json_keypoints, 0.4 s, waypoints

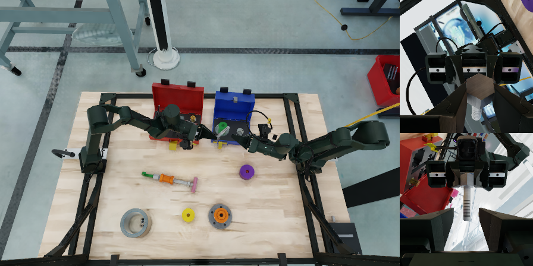R 75 -130 181, 35 94 -1, -46 18 87, 34. L 78 -55 169, -35 -94 0, 47 -17 -87, 22. Camera -304 10 1007, 43 -1 -90, 0 -100 1
{"right": {"points": [32.5, -242.6, 181.7, 87.0, -135.0, 157.9, 62.1, -125.5, 204.3]}, "left": {"points": [120.8, 57.7, 169.4, 88.1, -58.1, 151.0, 68.7, -50.9, 187.0]}}

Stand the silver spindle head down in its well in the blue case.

{"right": {"points": [47.5, -208.7, 182.2, 102.1, -100.9, 159.1, 76.9, -91.7, 206.3]}, "left": {"points": [121.3, 57.6, 169.1, 83.7, -56.5, 160.3, 74.3, -53.0, 177.6]}}
